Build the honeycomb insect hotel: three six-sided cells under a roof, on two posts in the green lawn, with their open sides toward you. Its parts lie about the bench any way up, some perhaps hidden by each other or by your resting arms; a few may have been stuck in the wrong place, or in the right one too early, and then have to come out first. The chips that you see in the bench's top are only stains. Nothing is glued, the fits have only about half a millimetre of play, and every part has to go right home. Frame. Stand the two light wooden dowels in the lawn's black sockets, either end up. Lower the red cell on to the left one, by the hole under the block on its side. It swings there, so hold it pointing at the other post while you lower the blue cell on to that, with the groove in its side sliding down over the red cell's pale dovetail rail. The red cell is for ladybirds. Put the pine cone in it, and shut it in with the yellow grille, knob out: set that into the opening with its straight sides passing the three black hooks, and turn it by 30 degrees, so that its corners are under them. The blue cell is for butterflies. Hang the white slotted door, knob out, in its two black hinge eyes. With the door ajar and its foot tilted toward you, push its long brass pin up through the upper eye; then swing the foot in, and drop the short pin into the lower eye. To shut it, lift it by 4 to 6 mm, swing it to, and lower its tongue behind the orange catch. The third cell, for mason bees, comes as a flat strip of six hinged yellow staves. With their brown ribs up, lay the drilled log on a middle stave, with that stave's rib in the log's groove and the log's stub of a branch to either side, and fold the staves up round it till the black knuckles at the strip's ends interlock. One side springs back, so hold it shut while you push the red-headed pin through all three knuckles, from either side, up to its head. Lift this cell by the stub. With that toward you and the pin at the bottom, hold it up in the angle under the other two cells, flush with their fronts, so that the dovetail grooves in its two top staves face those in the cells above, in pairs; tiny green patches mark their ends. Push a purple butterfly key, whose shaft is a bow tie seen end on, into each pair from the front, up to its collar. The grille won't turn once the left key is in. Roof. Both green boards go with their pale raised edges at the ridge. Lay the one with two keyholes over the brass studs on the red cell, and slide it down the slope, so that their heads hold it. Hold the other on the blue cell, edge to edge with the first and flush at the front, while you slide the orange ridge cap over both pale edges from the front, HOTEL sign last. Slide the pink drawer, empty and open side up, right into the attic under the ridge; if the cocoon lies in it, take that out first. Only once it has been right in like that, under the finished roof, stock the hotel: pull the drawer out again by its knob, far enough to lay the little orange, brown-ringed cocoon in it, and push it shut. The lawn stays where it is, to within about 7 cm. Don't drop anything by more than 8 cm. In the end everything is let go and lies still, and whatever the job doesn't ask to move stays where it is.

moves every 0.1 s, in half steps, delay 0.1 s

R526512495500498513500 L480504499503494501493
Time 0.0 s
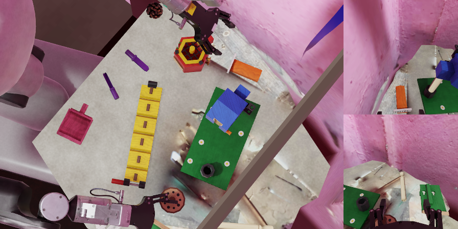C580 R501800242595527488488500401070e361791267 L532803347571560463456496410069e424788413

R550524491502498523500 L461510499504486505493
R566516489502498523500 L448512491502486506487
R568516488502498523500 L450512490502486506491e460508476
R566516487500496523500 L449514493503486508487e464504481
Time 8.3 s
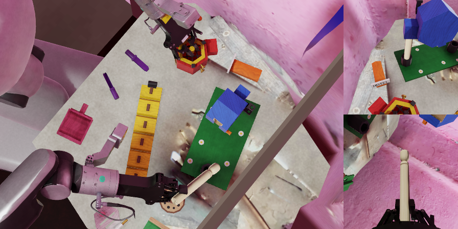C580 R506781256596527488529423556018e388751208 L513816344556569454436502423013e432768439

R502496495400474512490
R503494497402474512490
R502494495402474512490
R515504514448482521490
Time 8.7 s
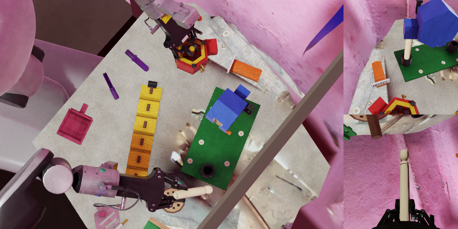C580 R506781256595527487517486598018e392747207 L513816344556569454436502423013e432768439

R530512530493494528490e546522511
R541502543505498526490e562532520
R539506539505500526490
R540504541505498526490
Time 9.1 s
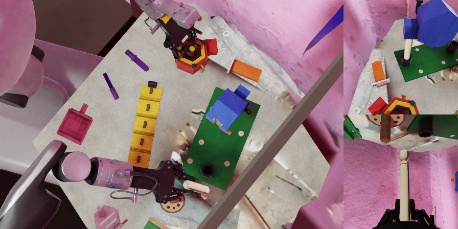C580 R511785261588546489512501599018e401749209 L513816344556569454436502423013e432768439

R539502537505500526490
R528496524503500514490
R524496521501500510490
R519506519501500515490
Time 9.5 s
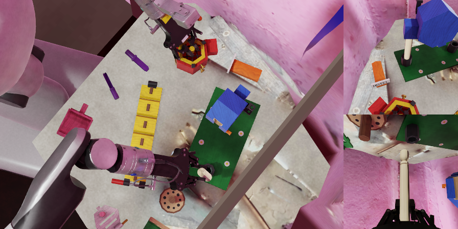C580 R517787267579560490512500599018e413751214 L513816344556569454436502423013e432768439

R523500522502500512490
R518500515501500510490
R512504511
R508506506501500502490
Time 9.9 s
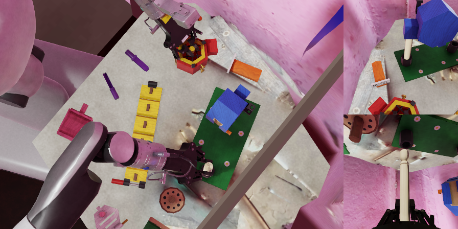C580 R520789270573567491512500599018e420752217 L513816344556569454436502423013e432768439

R506510506499500504490e514488504
R505512509500500506490e516484503
R508506506
R506504504
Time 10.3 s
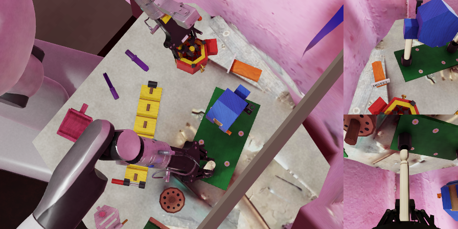C580 R521791271571570491512501599018e422750218 L513816344556569454436502423013e432768439

R501502504
hold
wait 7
R502504499501502502490
R503508497
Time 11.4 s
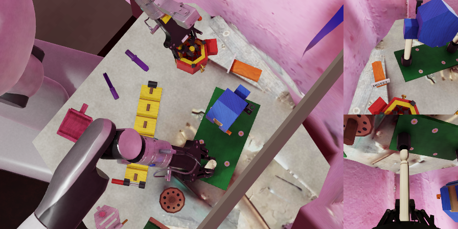C580 R521792272571570491512501599018e423750218 L513816344556569454436502423013e432768439

R503506497
R501504497501502502490
R501508497e506486498
R501512497e505486496
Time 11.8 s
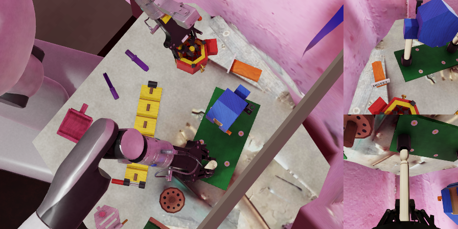C580 R522793272570571491513500599018e423750218 L513816344556569454436502423013e432768439

R501510496
R501514496
R499520496
R497526497
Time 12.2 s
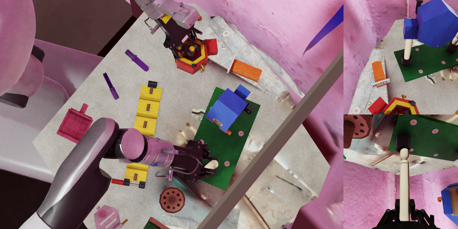C580 R522793272571570491513500599018e424749218 L513816344556569454436502423013e432768439

R494526496
R500500500500500500490
R500500500
hold
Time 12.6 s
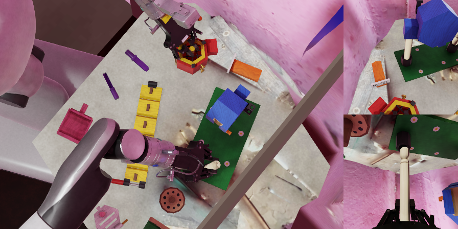C580 R523793272572569490514500599018e424749218 L513816344556569454436502423013e432768439

hold
R500496500
R500488500
R500490500
R502492499
R501494497
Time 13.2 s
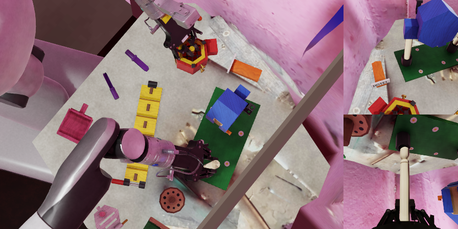C580 R523793272571569491513500599018e424749218 L513816344556569454436502423013e432768439

R501494497
R501496497
R501498497
hold
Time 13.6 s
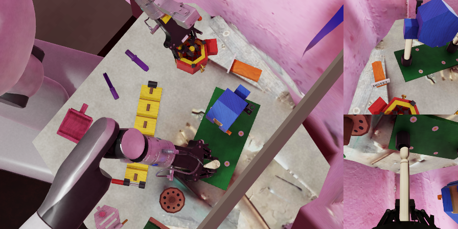C580 R523792272572569491513500599018e424749218 L513816344556569454436502423013e432768439

R499498496498500494490
R494500496496500489490
R491508499497500492490
R492510503
R497510503
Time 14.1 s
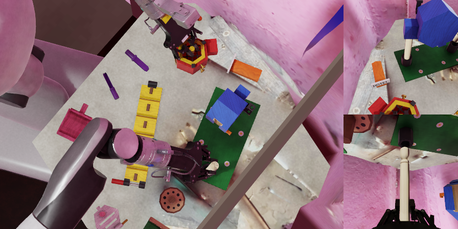C580 R522791271576565489514501599018e422749217 L513816344556569454436502423013e432768439

R498516501
R498520501
R498520501e504494499
R498516501e504490499
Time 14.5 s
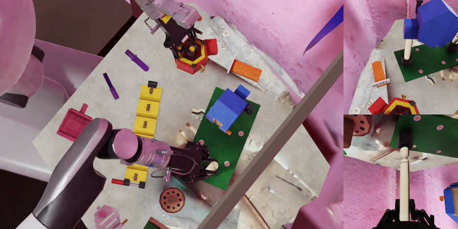C580 R522793271576564489514501599018e422750217 L513816344556569454436502423013e432768439

R496518501
R496524501
R494526502
R492530501
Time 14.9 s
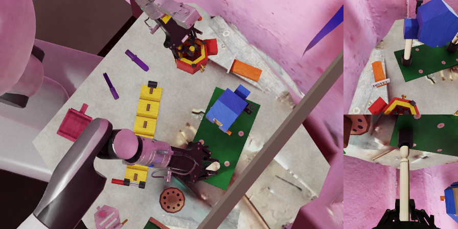C580 R523793271577563489514501599018e423749217 L513816344556569454436502423013e432768439

R500500500500500500490
R500500500
hold
hold
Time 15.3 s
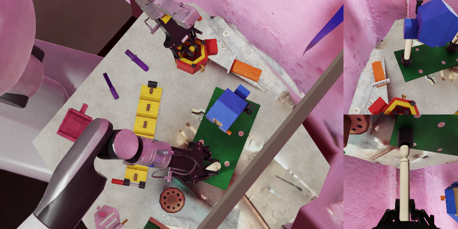C580 R524793271577563489514501599018e423749217 L513816344556569454436502423013e432768439

hold
R500496500
R500490500
R500490500
R501492502
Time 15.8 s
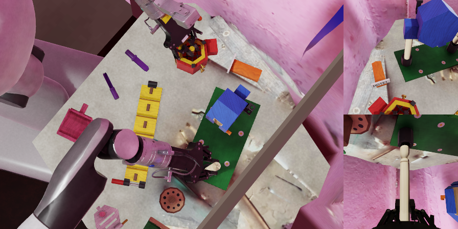C580 R523793271577563489514501599018e423748217 L513816344556569454436502423013e432768439

hold
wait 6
R494502502500500494490
R491502503499500490490
R488512502
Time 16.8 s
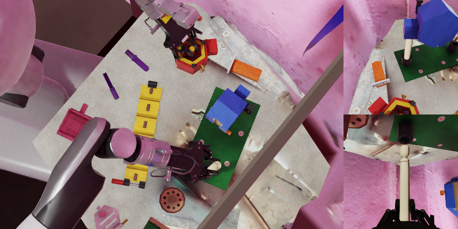C580 R523791271579560488514501599018e422748217 L513816344556569454436502423013e432768439

R492510501
R496510499
R498516501
R498520501
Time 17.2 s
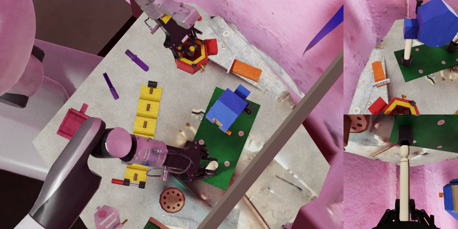C580 R522792271580559488514501599018e421749216 L513816344556569454436502423013e432768439

R498520501
R499514503
R499520503
R496526501
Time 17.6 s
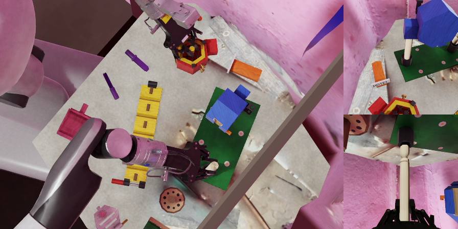C580 R523793271580558488514501599018e421750217 L513816344556569454436502423013e432768439

R492526503
R491532503
R491538503
R500500500500500500490
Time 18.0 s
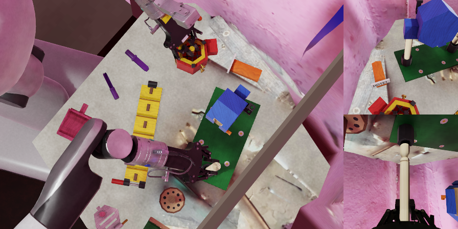C580 R524793271582556488515500599018e421750217 L513816344556569454436502423013e432768439

R500500500
hold
hold
hold
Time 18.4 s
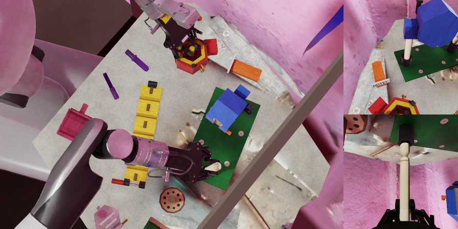C580 R524794271581557488515501599018e421750217 L513816344556569454436502423013e432768439

R500496500
R500488500
R500488500
R502494499
hold
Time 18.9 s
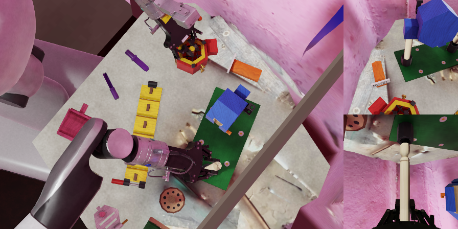C580 R524792271581557488514501599018e421749217 L513816344556569454436502423013e432768439

hold
R494500500500500494490
R486500503499498490490
R484508503
R492508501
